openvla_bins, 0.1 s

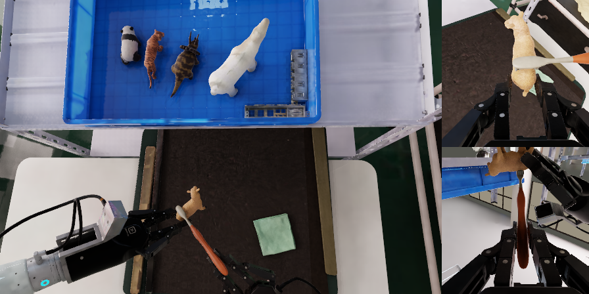R -10 211 530, -72 -68 15, -69 73 -2, 13. L -85 159 627, 83 -24 50, 54 58 -61, 28. Camera 895, -10 -23 -97

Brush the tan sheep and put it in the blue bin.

133 123 128 128 128 128 0 128 128 128 128 128 128 0
